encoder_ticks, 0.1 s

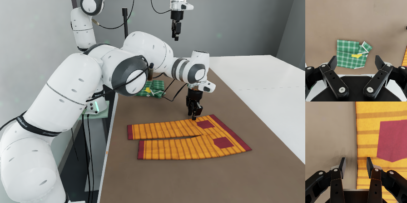R joints 30 42 10 -76 -8 116 30, 572 48 17, -2 -1 -100, 20 -98 1, 45. L joints -1 -5 -2 -95 -1 89 0, 526 411 342, -4 -1 -100, 1 -100 1, 88. Camera 297 -800 595, 7 87 -49, 100 -8 0
2392,2531,2157,1180,1962,3373,2395,45,2034,1994,2026,970,2039,3059,2049,88

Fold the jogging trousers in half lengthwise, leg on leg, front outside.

2389,2527,2158,1157,1954,3407,2377,5,2034,1994,2026,970,2039,3059,2049,88
